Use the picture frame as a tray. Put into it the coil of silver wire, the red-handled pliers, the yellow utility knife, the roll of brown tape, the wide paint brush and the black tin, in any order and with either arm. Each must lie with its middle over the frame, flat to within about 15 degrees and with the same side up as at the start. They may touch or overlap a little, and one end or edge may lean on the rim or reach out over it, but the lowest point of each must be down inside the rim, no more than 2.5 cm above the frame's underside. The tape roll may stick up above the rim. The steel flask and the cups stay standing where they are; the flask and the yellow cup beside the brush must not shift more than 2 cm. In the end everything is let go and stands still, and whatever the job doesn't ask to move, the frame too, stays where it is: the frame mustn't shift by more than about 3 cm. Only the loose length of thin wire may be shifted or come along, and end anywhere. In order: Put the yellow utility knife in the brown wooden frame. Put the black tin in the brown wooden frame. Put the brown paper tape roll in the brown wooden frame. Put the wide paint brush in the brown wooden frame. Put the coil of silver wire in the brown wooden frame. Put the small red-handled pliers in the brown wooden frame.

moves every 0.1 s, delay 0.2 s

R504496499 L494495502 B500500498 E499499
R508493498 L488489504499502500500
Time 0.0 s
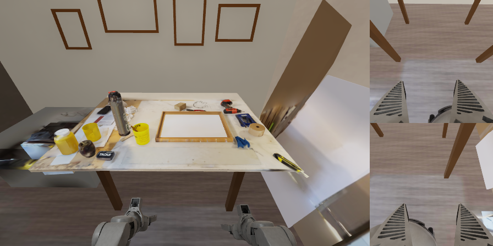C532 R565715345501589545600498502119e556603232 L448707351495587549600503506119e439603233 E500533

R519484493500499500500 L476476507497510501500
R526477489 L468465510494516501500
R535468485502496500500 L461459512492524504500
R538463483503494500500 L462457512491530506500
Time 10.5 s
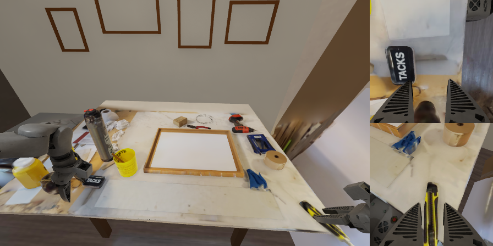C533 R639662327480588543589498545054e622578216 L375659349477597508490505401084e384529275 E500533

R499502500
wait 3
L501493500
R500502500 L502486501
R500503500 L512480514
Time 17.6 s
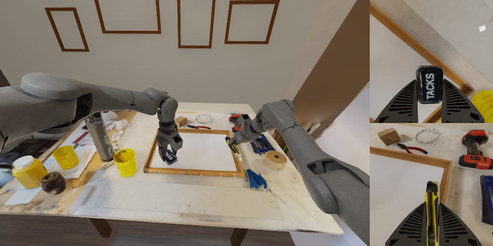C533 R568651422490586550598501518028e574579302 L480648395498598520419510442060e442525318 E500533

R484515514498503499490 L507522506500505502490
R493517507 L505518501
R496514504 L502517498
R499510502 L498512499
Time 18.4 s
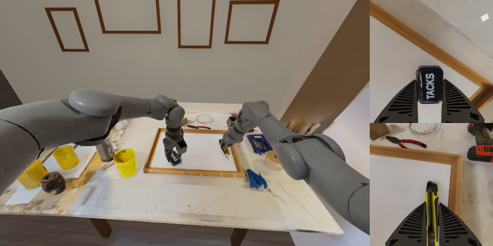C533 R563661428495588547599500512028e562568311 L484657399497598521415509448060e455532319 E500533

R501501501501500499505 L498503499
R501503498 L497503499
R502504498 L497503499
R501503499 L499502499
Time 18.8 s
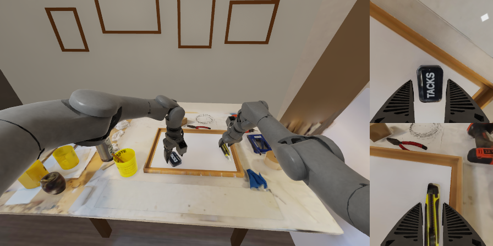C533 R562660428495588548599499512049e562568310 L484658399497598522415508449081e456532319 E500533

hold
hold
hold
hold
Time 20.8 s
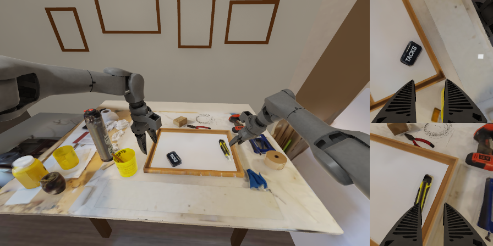C533 R579647418480590539592504539059e587568307 L451627388508599512466514407067e416511307 E500533

R553484484498500497540 L438488490499464490493
R553486483498503496529 L438492490499463491500
R550489481498505496524 L438498490499463491500
R550492479498506495511 L439501491500463492500
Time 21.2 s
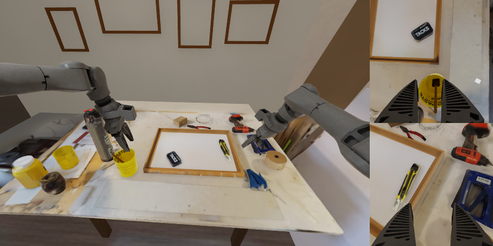C533 R598642411483592536591501541109e599564304 L427622384514598517517514403057e400509295 E500533

R549496477497507496506 L438510492500464492500
R547498477497507496500 L439518492500465492500
R539500480498505497500 L445531494499472494500
R532502483499504499500e518496486 L452540496499479496500
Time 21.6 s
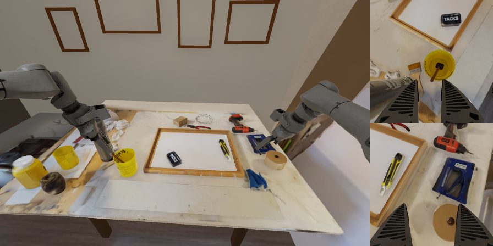C533 R617640403491594534594497533119e606562299 L403625382514596525563511423057e392513286 E500533

R521501488e514496490 L471535498499488498500
R517497494 L486526499499495498500
R507497499 L499512501
R502498499 L502503500
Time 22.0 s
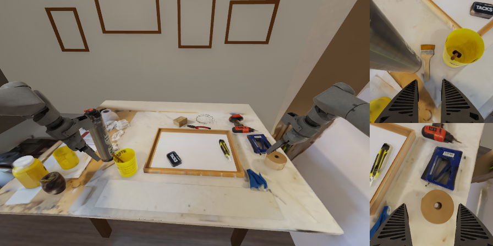C533 R626641398494594533595495530119e611561296 L390638381512596527577508436057e390518285 E500533

L504499501
L503498501
L503498501
L504498501
L503499501
hold
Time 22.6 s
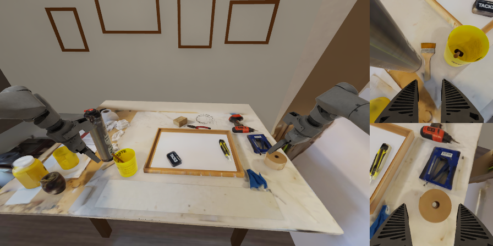C533 R626641398494594534595496530119e612561295 L390639381513595527577507437057e391519286 E500533

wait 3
R501503501 L500506504500500501489
R502506501 L500513508500500501489
R503513504 L501523512500501501495
R504519505 L501530513500502501500
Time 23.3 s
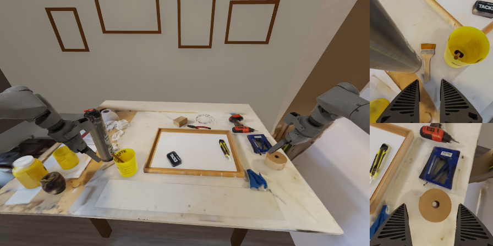C533 R627642398493594534595496530119e611561295 L390641383513596527577507437045e392521289 E500533

R503523504 L502532511
R502524504 L502531508499502501500
R502523504 L502528505
R501521503 L503525504
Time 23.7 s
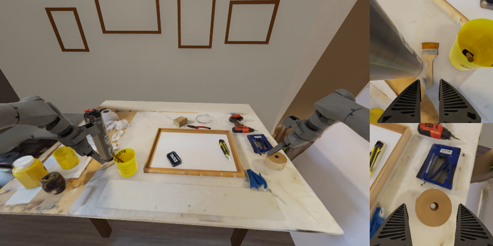C533 R628649400493594534595497530119e608563297 L390652388512596526576508435045e398527296 E500533

R500517503 L502521502
R500515502 L501519501
R500512502 L501515501
R500510502 L501512501
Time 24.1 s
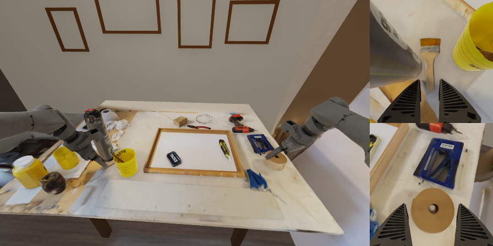C533 R628655401493594534595497530119e605565299 L391660389512596526575508435045e402533300 E500533

R501508501 L501508501
R501505501 L500505501
R501503501 L500502501
R501502501
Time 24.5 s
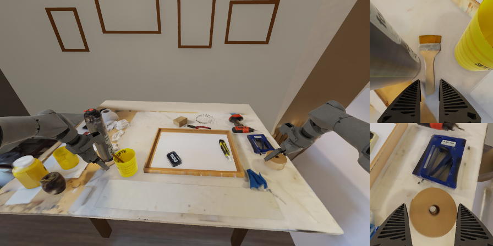C533 R628658401493594534595497530119e603565300 L391664389512596526575508435045e404536302 E500533

R502502500
R501501501
hold
hold
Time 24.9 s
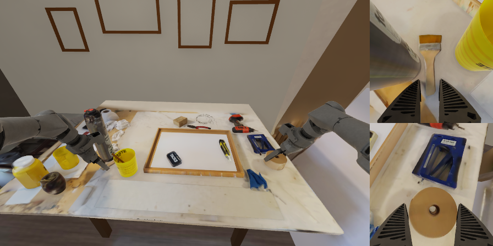C533 R628659401493594533595496530119e603566300 L391664389512596526575508435045e405536302 E500533

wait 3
R500499500500501500492 L500500500500500500492
R500499500500501500492 L500500500500500500492
R499499499500500501481 L500500500500500500482
R500500500500500501484 L500500500500500500487
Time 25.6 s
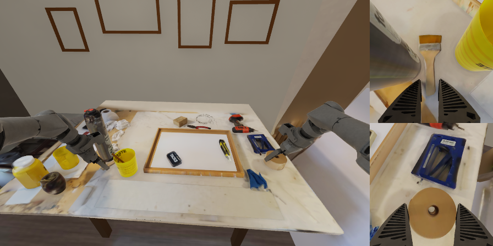C533 R628659402494594534595496530113e603566300 L391664389512596526575508435037e405536302 E500533

R501500500500500500460 L500500500500500500471
R501500500500500499460 L500500500500500500477
R500500499500500500460 L500500500500500500478
L500500500500500500478
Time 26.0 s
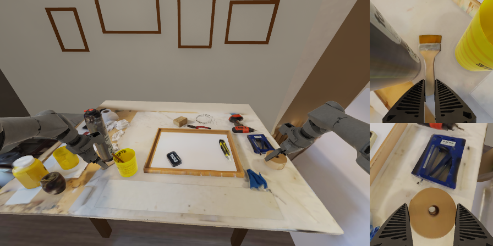C533 R628658402494594534595496530113e603565300 L391664389512596526575508435023e405536302 E500533

L500500500500500500478
R499497500 L500491499
R499495500 L500483497
R499487498 L497460495
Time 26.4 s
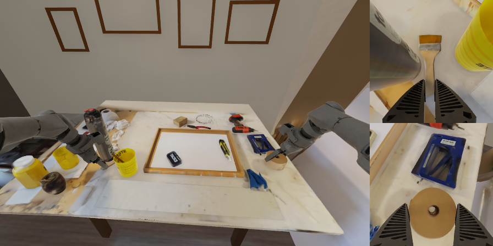C533 R629658401493594534595496530113e604565299 L392663389513596526575508434023e403534301 E500533

R498481498 L494442494
R495478498 L499430497
R491478499 L504430498
R493484500500500500490 L506447500
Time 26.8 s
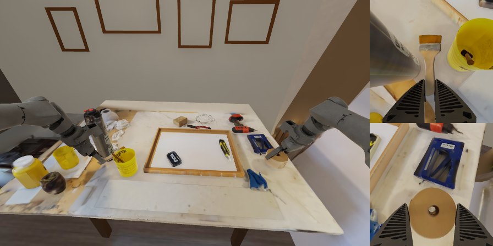C533 R627652400493594533595496530113e606564298 L393644387513596525575507434023e397524295 E500533

R496491499 L504465501e493489488
R497494501 L500485499e496498494
R499496501 L498500496
R500498501 L496503496
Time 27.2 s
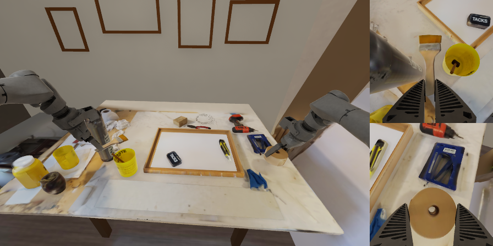C533 R625648400493594533595497530113e608563297 L396628388513595527575508434023e394516289 E500533

R500498501 L497502498
R500498501 L497502498
R500498501 L497502498
L498501498
hold
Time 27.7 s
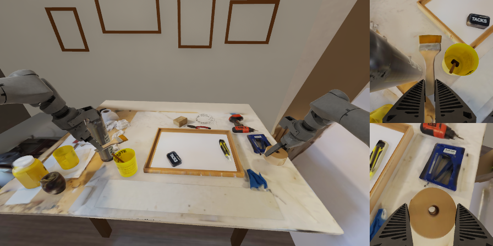C533 R625648400493594533595497530113e608563297 L395629387513596526575508435023e393516289 E500533

hold
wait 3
R493499501 L505495499
R486498501 L512490498
R466497500499495502490 L530479496
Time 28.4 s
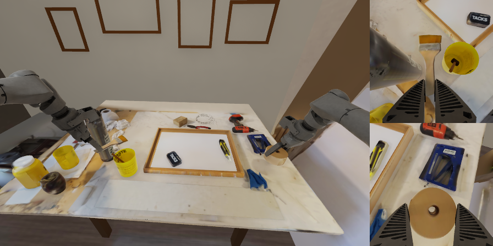C533 R624647401493594534596496529113e608563297 L395629386512596526575508435023e393515288 E500533

R450496499499491502490 L547471496500500498490
R436494499499486503490 L563474501501500495490
R431495498499482503490 L570481505501500495490
R429495499499480502490 L572496509500500496490
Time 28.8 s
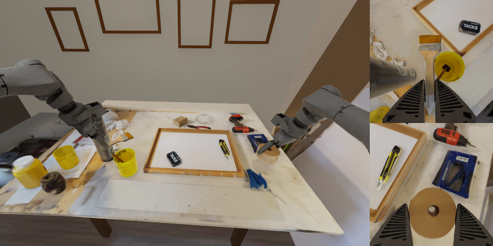C533 R607644401487594532592499540113e607564298 L411620386514595527576507435023e394513288 E500533

R430492502500480501490 L572509512499499496490
R431493502500481501490 L568524515499498498490e525520532
R433495502500483501490 L561533517499496500490e530525535
R438498501501485500490 L553545512497496501490
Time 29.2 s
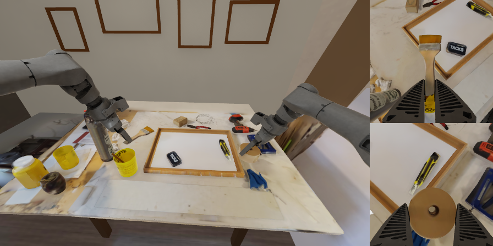C533 R580643400477594526578502562113e604563300 L438619394517594530578505437023e400515296 E500533

R441500501501486499490 L546546512497496502490
R447504499501489498490 L538544511498496502490
R450505500501491499490 L533544509498496502490
R459511498501493498490 L525541507498497502490
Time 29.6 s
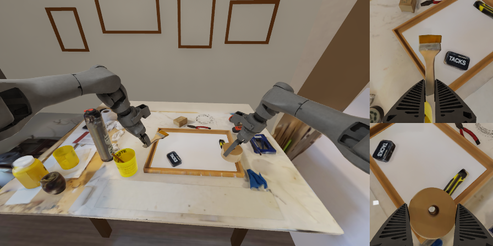C533 R557642400474594522566501575113e597564305 L454636400512595529582507443023e413524308 E500533

R465514498502494498490 L522538505498498501490
R476520497501496498490 L514533503
R483524496500497498490 L508529502
R492523497 L505523501
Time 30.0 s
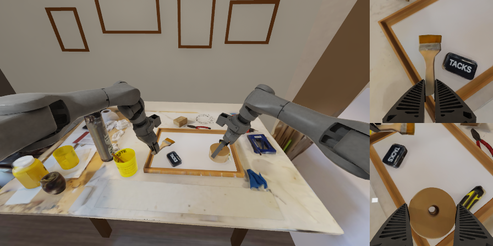C533 R544646400474594523561498580113e591566306 L461651403508596527583508446023e424531314 E500533

R495521497 L504520500
R499516498 L503513500
R499511498 L503508500
R500507498500500500514 L503504501500499500534
